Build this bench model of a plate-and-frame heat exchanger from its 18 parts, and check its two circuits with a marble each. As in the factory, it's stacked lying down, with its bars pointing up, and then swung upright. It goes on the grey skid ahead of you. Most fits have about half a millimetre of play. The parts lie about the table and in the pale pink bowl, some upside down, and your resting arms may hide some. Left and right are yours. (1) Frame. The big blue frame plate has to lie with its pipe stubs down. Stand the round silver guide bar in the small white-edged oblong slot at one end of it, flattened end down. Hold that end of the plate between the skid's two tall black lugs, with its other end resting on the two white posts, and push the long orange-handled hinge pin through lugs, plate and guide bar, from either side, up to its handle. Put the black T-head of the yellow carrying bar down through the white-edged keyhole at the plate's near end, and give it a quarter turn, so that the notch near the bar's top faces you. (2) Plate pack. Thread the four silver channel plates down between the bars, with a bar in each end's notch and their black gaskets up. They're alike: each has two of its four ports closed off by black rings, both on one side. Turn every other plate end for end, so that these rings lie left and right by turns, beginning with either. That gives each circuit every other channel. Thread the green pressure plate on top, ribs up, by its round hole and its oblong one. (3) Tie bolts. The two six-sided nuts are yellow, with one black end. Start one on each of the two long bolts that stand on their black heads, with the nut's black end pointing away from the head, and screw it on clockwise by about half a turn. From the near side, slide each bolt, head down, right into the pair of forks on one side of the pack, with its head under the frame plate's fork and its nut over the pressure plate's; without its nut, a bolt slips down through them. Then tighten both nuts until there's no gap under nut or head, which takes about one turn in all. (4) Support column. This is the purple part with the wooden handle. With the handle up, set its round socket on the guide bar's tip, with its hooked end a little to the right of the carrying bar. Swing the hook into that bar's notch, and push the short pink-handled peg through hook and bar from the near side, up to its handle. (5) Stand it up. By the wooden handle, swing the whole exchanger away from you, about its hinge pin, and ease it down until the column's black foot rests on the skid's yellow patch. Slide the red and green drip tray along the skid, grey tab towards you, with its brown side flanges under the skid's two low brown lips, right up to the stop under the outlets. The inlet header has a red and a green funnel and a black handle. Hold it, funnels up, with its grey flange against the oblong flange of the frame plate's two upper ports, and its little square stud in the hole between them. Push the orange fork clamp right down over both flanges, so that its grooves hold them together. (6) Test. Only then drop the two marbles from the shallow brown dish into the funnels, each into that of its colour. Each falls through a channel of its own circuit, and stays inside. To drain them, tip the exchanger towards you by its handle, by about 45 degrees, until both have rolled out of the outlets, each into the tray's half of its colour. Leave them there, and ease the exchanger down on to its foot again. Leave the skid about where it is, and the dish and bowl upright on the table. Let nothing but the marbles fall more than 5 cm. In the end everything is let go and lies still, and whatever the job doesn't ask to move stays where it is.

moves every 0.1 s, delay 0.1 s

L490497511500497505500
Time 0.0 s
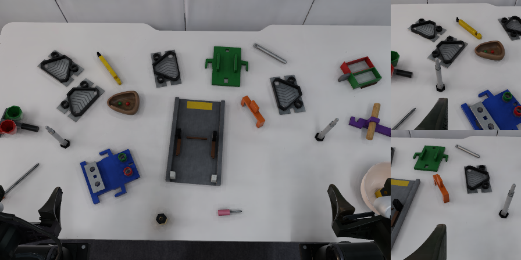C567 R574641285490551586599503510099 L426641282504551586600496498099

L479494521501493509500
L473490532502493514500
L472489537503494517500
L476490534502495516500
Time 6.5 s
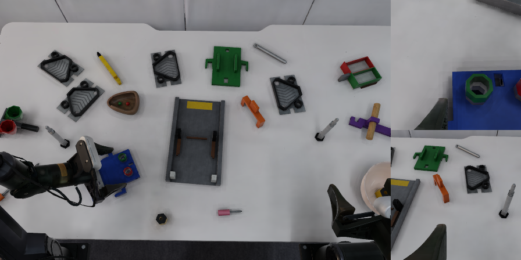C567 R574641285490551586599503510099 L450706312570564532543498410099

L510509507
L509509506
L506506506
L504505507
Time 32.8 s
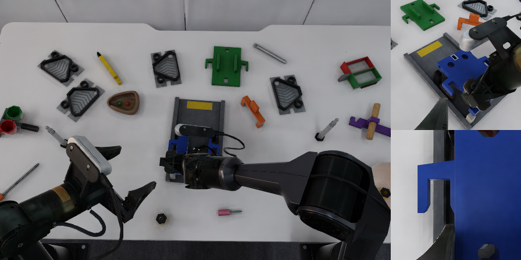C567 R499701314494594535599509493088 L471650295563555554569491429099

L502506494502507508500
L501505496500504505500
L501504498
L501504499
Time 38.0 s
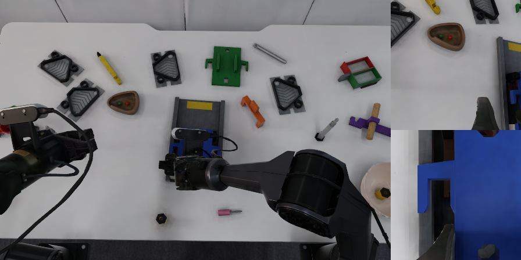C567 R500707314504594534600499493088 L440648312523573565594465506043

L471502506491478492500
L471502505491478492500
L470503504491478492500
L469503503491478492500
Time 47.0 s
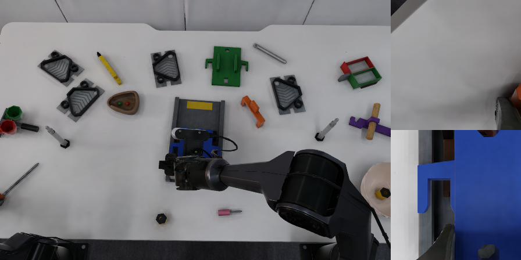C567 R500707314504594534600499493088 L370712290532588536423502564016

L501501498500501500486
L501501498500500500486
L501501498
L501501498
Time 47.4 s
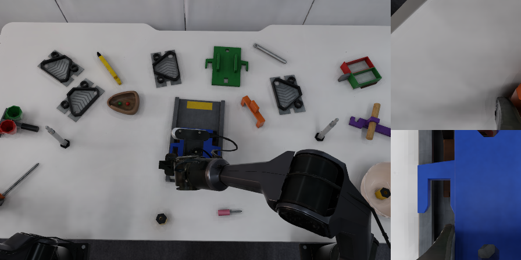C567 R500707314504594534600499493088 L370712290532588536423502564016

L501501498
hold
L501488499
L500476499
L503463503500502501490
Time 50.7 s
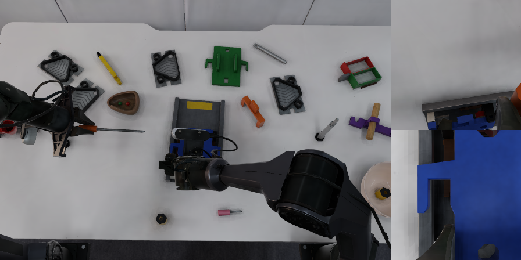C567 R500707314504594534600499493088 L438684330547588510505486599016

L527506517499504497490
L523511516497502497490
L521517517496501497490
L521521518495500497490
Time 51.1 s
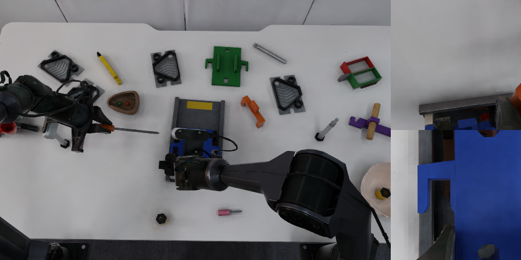C567 R500707314504594534600499493088 L445692333549587501510493599016

L516512514497500498490
L511509513498498498490
L507508512498498498490
L506509512498497498490
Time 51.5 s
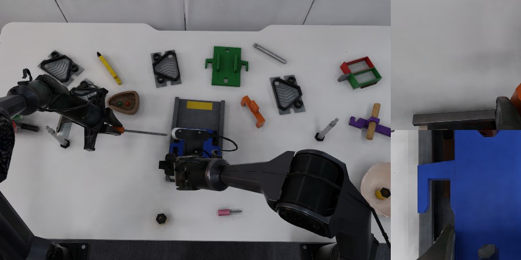C567 R500707314504594534600499493088 L449700335550586496510499600016

L505507512498498498490
L505503511
L508498510500498498490
L510494509
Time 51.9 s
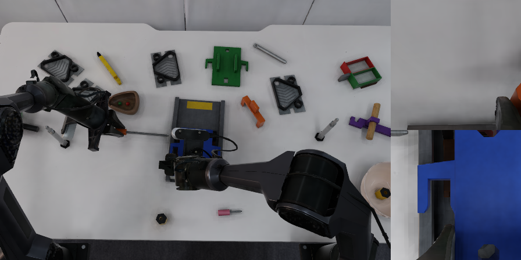C567 R500707314504594534600499493088 L449705336550586493508503600016

L512493509
L513492509
L513493508
L510491508
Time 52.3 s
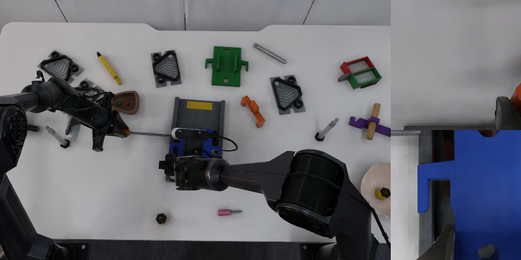C567 R500707314504594534600499493088 L452706336551586493508503600016

L507491508
L505490507
L504490507
L504490507
L505490507
L504491506
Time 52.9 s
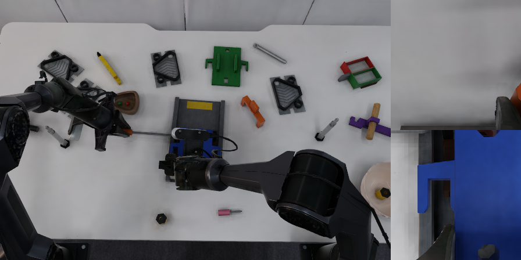C567 R500707314504594534600499493088 L453706337551586494507503600016

L503492504
L502493502
L501495501
L501498500
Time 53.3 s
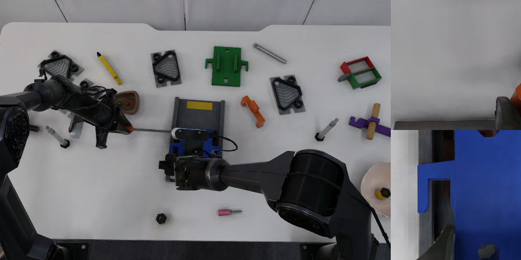C567 R500707314504594534600499493088 L453704338552586495506502600016

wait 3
L501500500
L502499500
L504499500
L504498501
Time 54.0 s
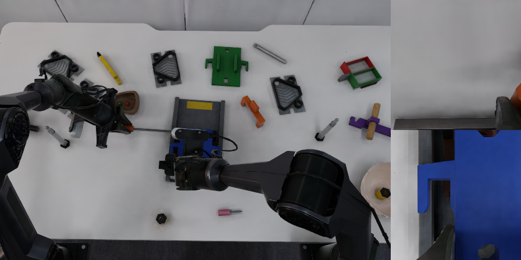C567 R500707314504594534600499493088 L454704338552585495507502600016

L505499501
L505499501
L505500501
L505500501
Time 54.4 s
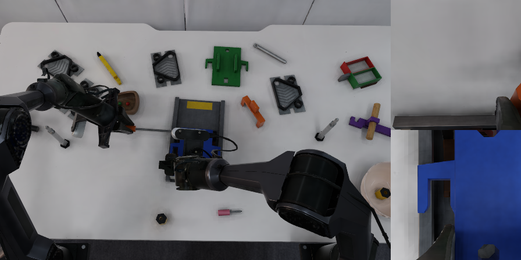C567 R500707314504594534600499493088 L456704338552585495507502600016

L504500501
L503500501
L502500501
hold
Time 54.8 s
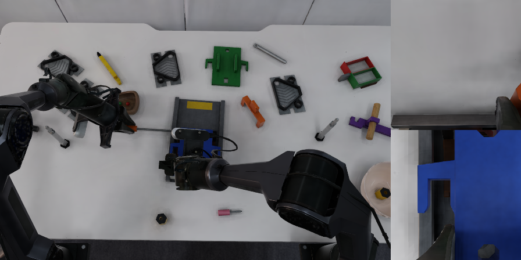C567 R500707314504594534600499493088 L456704338552586495507502600016

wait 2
L504500500
L506500500
L507500500
L507500500
L510500499
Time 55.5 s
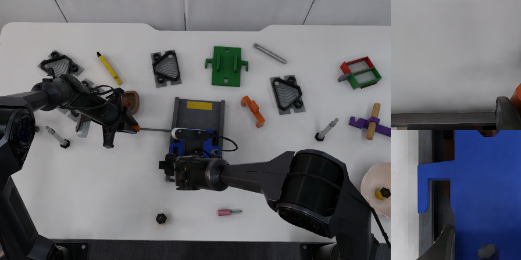C567 R500707314504594534600499493088 L459704338552585495507502600016

L511500499
L511500499
L507500500
L506500500
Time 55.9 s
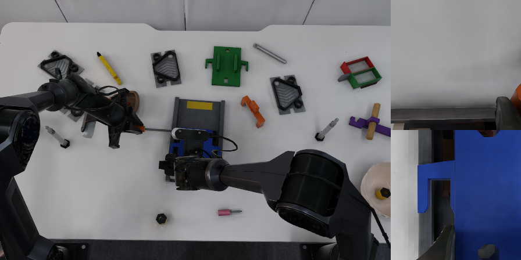C567 R500707314504594534600499493088 L462704338552585495507502600016

L506500500
L507500500
L508500500
L506500500
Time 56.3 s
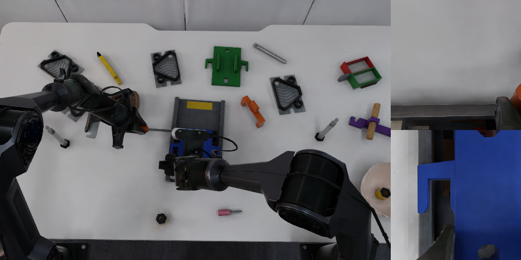C567 R500707314504594534600499493088 L465704337552586495507502600016

L503500500
hold
hold
hold
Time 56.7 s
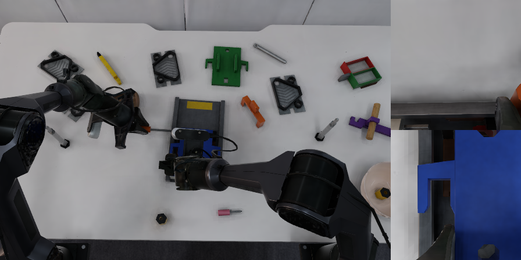C567 R500707314504594534600499493088 L466704337552586495507502600016

R500500500500500500514
R500500500500500500512
R500500500500500500511
hold
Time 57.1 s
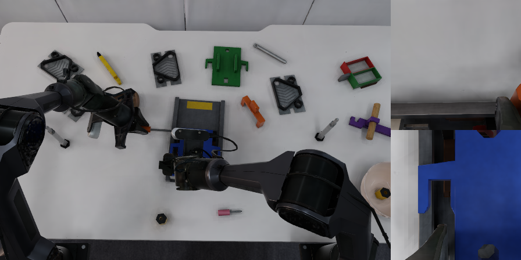C567 R500707314504594534600499493099 L466704337552586495507502600016

hold
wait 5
R501489496
R501479492
R502471488500500499460
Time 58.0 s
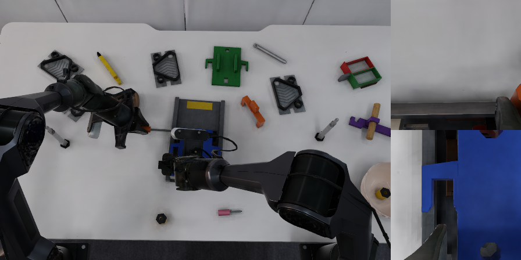C567 R498704314502594535600501493099 L466704337552586495507502600016

R504468486500501498460
R504465488499501498460
R505461487499502499460
R519459497495502500460
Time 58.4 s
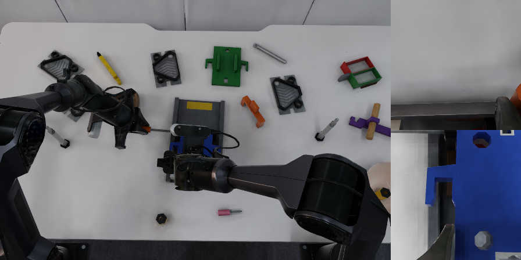C567 R499695313503593536600500493088 L466704337552585494509502600016

R532457507493502500490 L499500503
R539463515490500500490 L499499505
R542472519489498499460 L498499506
R539483523489496500476 L499499506
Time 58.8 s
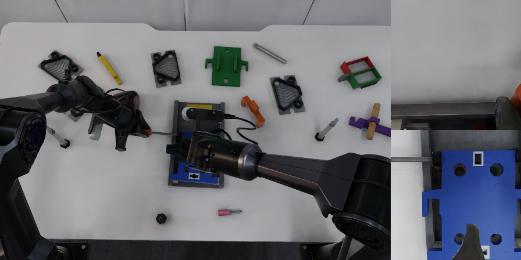C567 R508683317500596528600502492042 L467704335552585492509504599016

R526490516492497500490 L499499505
R500500500500500500500 L499499505
R500500500500500500500 L499499505
L499499505
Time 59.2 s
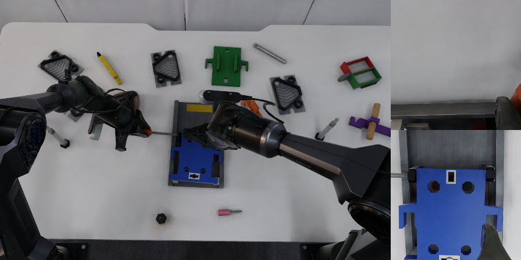C567 R513680320499597525600502494033 L467704335552585492509504599016

R505501502 L499499504
R504501501 L499499504
R502501500 L499499504
R502501499 L499500504
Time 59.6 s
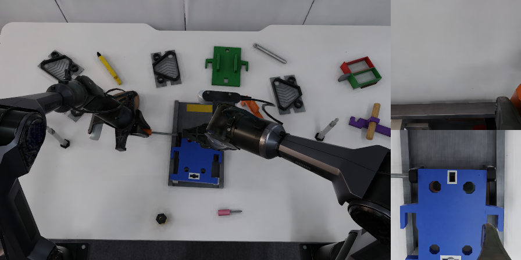C567 R514680321500597524600502494033 L467704335552585492509504599016

R501501499 L499500504
L500500500500500500490
L501500497
L502500495
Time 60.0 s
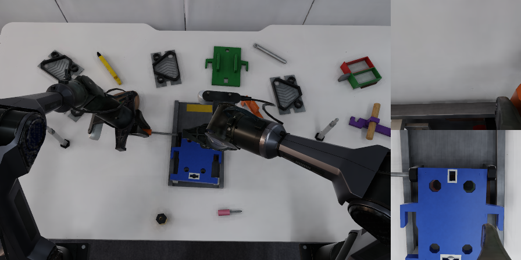C567 R514680321500597524600502494033 L467704335552585492509504599016

L503500492499500499490
L503500492
L503500492500499499490
L502500491500498499490
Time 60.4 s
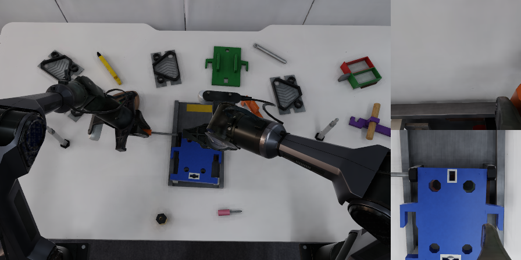C567 R514680321500597524600502494033 L467704335552585493508503600016

L502500491500497500490
L502500491500497500490
L502500492
L502500493
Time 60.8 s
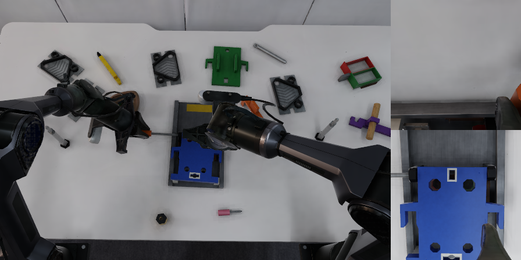C567 R514680321500597524600502494033 L466704334552585496504503600016

L503501493
L503500493
L502500494
L502501495
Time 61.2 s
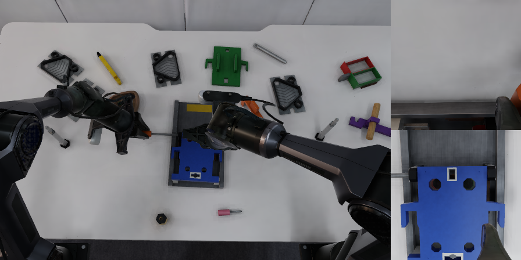C567 R514680321500597524600502494033 L466704334552586497503502600015

L502501495
L502500495
L502500496
L502501496
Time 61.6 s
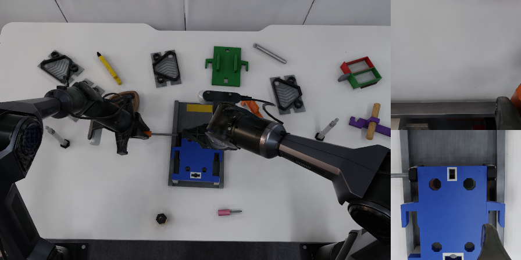C567 R514680321500597524600502494033 L467704334552585497503502600015

L502501496
L501500497
L501500497
L500501498
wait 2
R503507508495493501500
R505514516490486501500
R508518524488481503500
R507518526489478505500
R508516529492477508500
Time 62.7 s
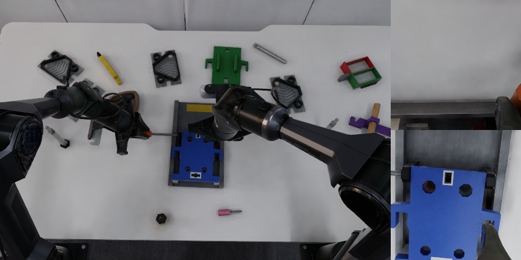C567 R517685327495599510599504509033 L467704334552585497503502600015

R509514532495477511500
R511512536499478513500
R512510538501479514500
R507506527502485510500
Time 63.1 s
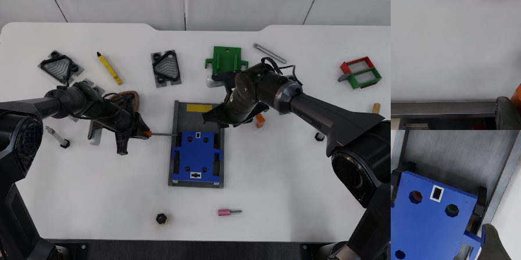C567 R521690338481598501593518532033 L467704334552585497503502600016

R509504527505487510500
R512504531507487511500
R510504528506488510500
R514503531508489509500
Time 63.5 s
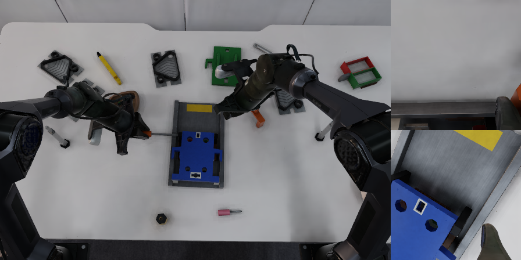C567 R526692347469595501585527546033 L467704334552585497503502600016

R517503533510489510500
R515502530510490509500
R519501532512491508500
R522501534514491507500
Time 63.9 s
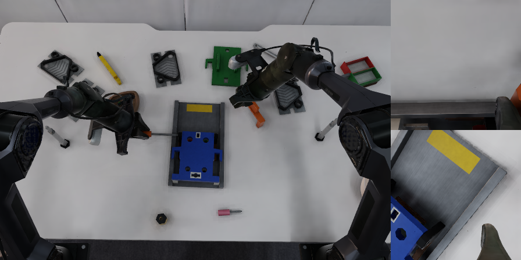C567 R532693356460591505576531557033 L467704334552585497503502600016

R520501532514492507500
R523501532515492506500
R526500533516493505500
R526500532515494505500
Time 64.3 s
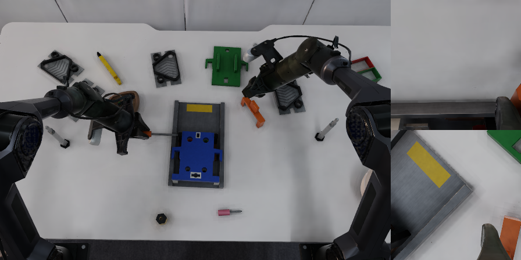C567 R539693365452586514568527568033 L467704334552585497503502600016

R528500532516495504500
R530500532517495503500
R530500530517495502500
R532500530517496500500
